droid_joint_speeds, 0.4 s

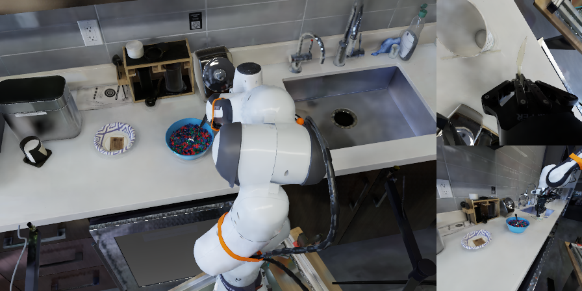R joints 1 -12 -32 -147 -11 137 -57, 375 -220 90, -1 -1 -100, -56 83 0, 10. Camera -343 236 1197, 54 -27 -80, -45 -90 0

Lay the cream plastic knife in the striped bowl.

[0.11, 0.04, 0.17, 0.11, 0.01, -0.12, 0.24, 1.00]
